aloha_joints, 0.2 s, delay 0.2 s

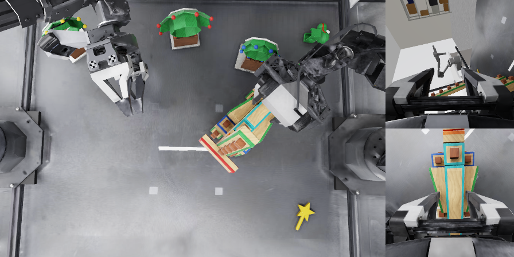R joints -34 -12 37 29 61 -92, 87 -169 140, -31 33 -89, 71 70 1, 48. L joints 40 17 9 -69 106 -140, 68 91 248, -94 -27 -19, 23 -10 -97, 52. Camera -7 -11 712, 9 -1 -100, 2 -100 1
[0.694, 0.296, 0.154, -1.199, 1.847, -2.438, 0.91, -0.598, -0.209, 0.648, 0.500, 1.067, -1.603, 0.85]

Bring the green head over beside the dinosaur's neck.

[0.694, 0.296, 0.154, -1.199, 1.847, -2.438, 0.91, -0.616, -0.228, 0.626, 0.486, 1.113, -1.596, 0.91]
